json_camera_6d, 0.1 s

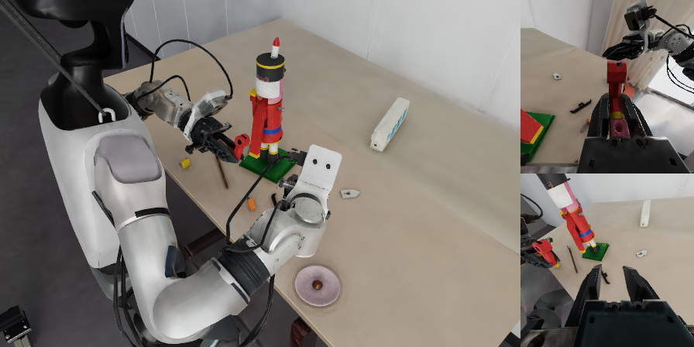R 77 17 676, 10 -31 94, 95 32 1, 32. L -45 -31 737, 76 57 -31, -55 33 -77, 15. Camera 624, 0 -73 -69
{"right": {"position": [0.077, 0.017, 0.676], "rotation": [0.308, -0.892, -0.331, 0.946, 0.324, 0.006], "gripper": 0.032}, "left": {"position": [-0.045, -0.031, 0.737], "rotation": [0.336, -0.753, -0.566, -0.554, 0.328, -0.765], "gripper": 0.015}}

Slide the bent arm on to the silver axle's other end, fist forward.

{"right": {"position": [0.077, 0.017, 0.677], "rotation": [0.308, -0.892, -0.331, 0.946, 0.324, 0.006], "gripper": 0.032}, "left": {"position": [-0.062, -0.039, 0.743], "rotation": [0.390, -0.806, -0.446, -0.627, 0.123, -0.769], "gripper": 0.000}}
